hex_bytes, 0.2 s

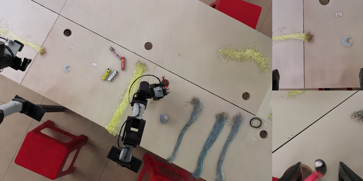R 207 1479 129, 90 34 26, 24 9 -97, 45. L -566 1215 273, 20 89 41, 89 1 -46, 98. Camera 1523, 1 100 8, 100 -2 0

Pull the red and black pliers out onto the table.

7FF7FB8018008008008C1800800800800800800000
